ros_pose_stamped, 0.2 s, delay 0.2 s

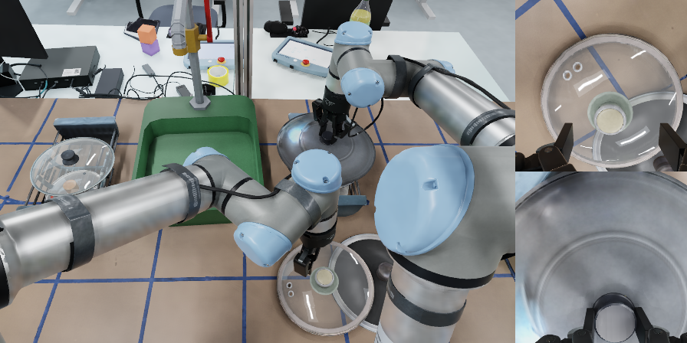R 657 -242 180, -1 -1 -100, -76 -65 2, 38. L 300 -160 163, -2 -14 -99, 83 -56 7, 75. Camera -11 -5 869, 62 -4 -79, -2 -100 3
right_pose: {position: {x: 0.6566, y: -0.2417, z: 0.1801}, orientation: {x: 0.908, y: -0.420, z: -0.005, w: 0.006}}
right_gripper: {position: 0.0377}
left_pose: {position: {x: 0.3005, y: -0.1604, z: 0.1629}, orientation: {x: 0.881, y: 0.467, z: -0.042, w: 0.059}}
left_gripper: {position: 0.0747}

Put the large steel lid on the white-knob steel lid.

right_pose: {position: {x: 0.6565, y: -0.2450, z: 0.1625}, orientation: {x: 0.908, y: -0.420, z: -0.010, w: 0.011}}
right_gripper: {position: 0.0002}
left_pose: {position: {x: 0.2799, y: -0.1872, z: 0.1300}, orientation: {x: 0.905, y: 0.418, z: -0.023, w: 0.073}}
left_gripper: {position: 0.0749}
